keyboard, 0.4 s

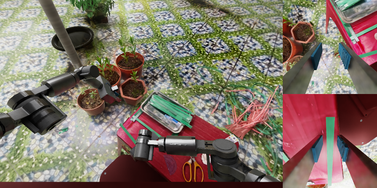R 16 797 180, 0 100 1, -76 1 -65, 30. L -147 695 483, 42 89 19, 41 0 -91, 35. Base. Camera 815, 0 81 59, 100 0 0

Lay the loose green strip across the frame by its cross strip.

R> f5 w1 x1
